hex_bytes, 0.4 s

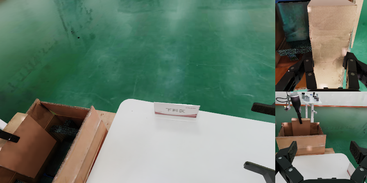R 144 259 118, -88 14 45, 44 -8 89, 97. L -513 497 248, -1 98 18, -96 -6 27, 46. Camera 724, -9 76 64, 99 11 0

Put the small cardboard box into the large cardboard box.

8008008008008008000008408069D3814806808FF3
